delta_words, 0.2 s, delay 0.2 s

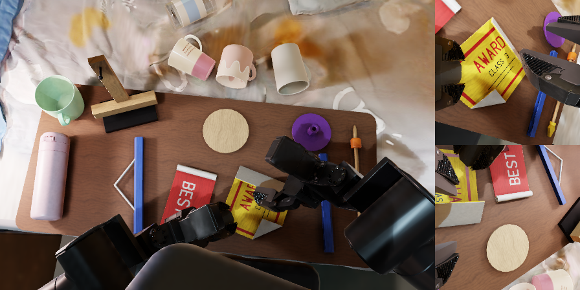R 101 769 140, -46 85 26, 46 -2 89, 63. L 23 825 52, 62 75 25, 38 -1 -93, 0. Camera 925, 0 97 26, 100 0 0

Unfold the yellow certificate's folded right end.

R left 11 down 2 near 4 tipnear 2 ccw 5 tipright 1 close 1 L right 1 up 1 away 1 tipaway 0
